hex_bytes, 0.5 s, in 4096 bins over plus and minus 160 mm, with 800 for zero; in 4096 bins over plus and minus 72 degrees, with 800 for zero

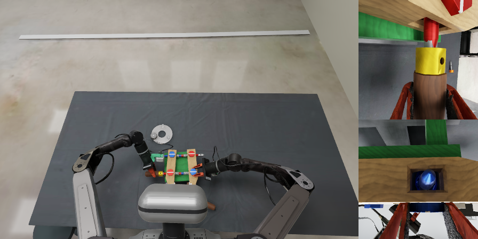R 65 1071 296, -77 64 -2, 2 0 -100, 32. L -152 1099 294, 35 72 -60, 1 -64 -77, 29. Camera 1212, -1 87 50, 100 2 0

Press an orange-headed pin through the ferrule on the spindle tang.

7FC7FE804800800800FFF8147FF8047FE7FB80691C
